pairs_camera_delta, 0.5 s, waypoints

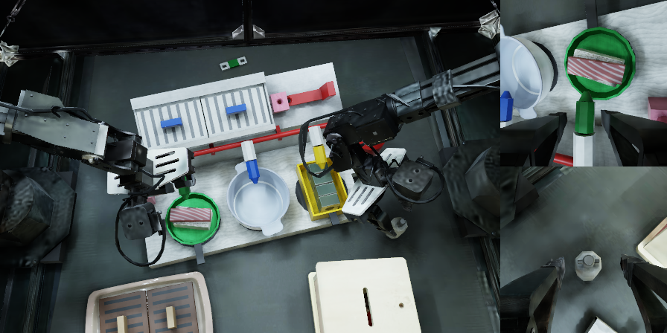R 269 95 752, 60 70 39, -62 71 -32, 52. L -124 33 751, 38 33 86, -92 24 31, 35. Camera 805, -2 -42 -91

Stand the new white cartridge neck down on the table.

R: position x=+11 y=+18 z=+34 rotation rx=-0.3 ry=+1.3 rz=-0.8 grip=-40 | L: position x=-15 y=-3 z=-10 rotation rx=+0.2 ry=-2.0 rz=+0.6 grip=+1
